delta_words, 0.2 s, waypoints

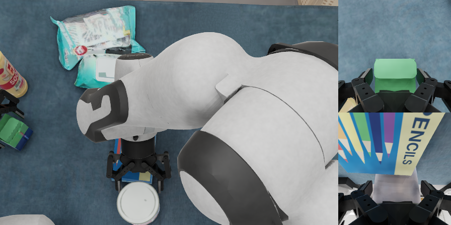R -69 966 128, 0 71 -71, 100 0 -1, 85. L -392 966 273, 33 93 -18, -47 0 -88, 77. Camera 1027, 0 95 31, 100 0 0

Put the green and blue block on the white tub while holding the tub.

R away 1 tipaway 0 L right 0 tipaway 0 close 1
